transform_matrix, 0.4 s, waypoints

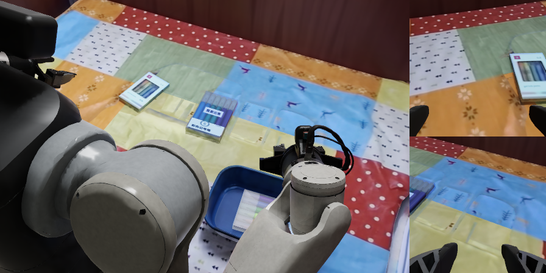R 360 -295 147, 77 31 -56, 41 -91 6, 39. L 357 297 132, 79 -21 -58, -26 -97 0, 82. Camera -168 -356 830, 55 27 -79, 44 -90 0
right matrix: 0.493 0.410 0.767 0.360 0.273 -0.910 0.311 -0.295 0.826 0.056 -0.561 0.147; gripper: 0.039
left matrix: 0.560 -0.260 0.787 0.357 -0.148 -0.966 -0.214 0.297 0.815 0.003 -0.579 0.132; gripper: 0.082

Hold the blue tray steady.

right matrix: 0.376 0.640 0.670 0.353 0.506 -0.748 0.430 -0.311 0.776 0.178 -0.605 0.146; gripper: 0.000
